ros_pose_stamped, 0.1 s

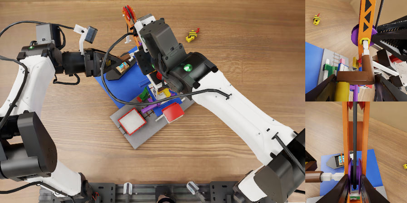R 392 46 260, 65 36 -67, 49 -87 1, 15. L 370 134 229, 20 -94 -28, -56 -34 75, 45. Camera 29 21 890, 31 1 -95, -1 -100 -1
right_pose: {position: {x: 0.3920, y: 0.0460, z: 0.2597}, orientation: {x: -0.883, y: -0.232, z: -0.395, w: 0.099}}
right_gripper: {position: 0.0155}
left_pose: {position: {x: 0.3702, y: 0.1338, z: 0.2290}, orientation: {x: 0.778, y: -0.184, z: 0.255, w: 0.544}}
left_gripper: {position: 0.0448}

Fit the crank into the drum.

right_pose: {position: {x: 0.3916, y: 0.0471, z: 0.2597}, orientation: {x: -0.883, y: -0.234, z: -0.392, w: 0.105}}
right_gripper: {position: 0.0000}
left_pose: {position: {x: 0.3774, y: 0.1300, z: 0.2291}, orientation: {x: 0.777, y: -0.188, z: 0.254, w: 0.545}}
left_gripper: {position: 0.0000}
